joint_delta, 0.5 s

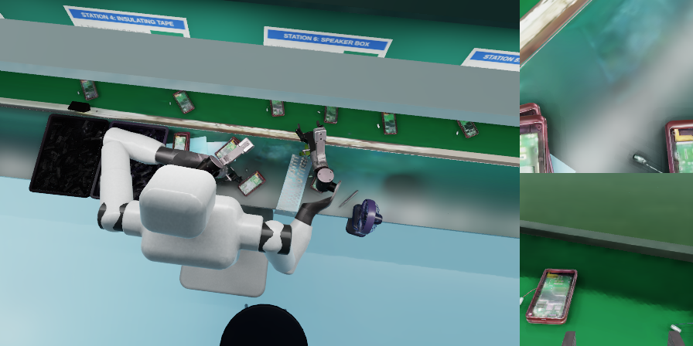R joints -14 11 25 -109 6 23 38, 472 -318 102, 92 28 -28, 29 -96 0, 71. L joints -65 23 94 -123 -131 31 79, 257 -42 50, 24 -23 -94, -68 -74 1, 71. Camera -35 -198 1336, 23 4 -97, 14 -99 -1

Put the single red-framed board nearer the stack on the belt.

L434322603561468342499500
